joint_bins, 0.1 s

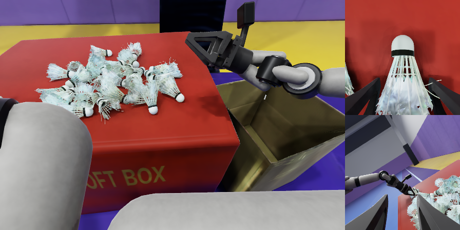R joints -68 66 -80 -120 109 -16 -49, 443 9 630, 20 93 32, 85 -1 -52, 35. L joints -18 112 -19 -98 102 46 -9, 421 572 450, 42 9 -90, 24 -97 1, 59. Torso joints 59. Base. Camera 61 59 788, 69 -2 -72, -2 -100 0

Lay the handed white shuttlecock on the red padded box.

128 128 128 128 128 128 128 105 126 131 124 127 128 128 128 172 128 128 128 128
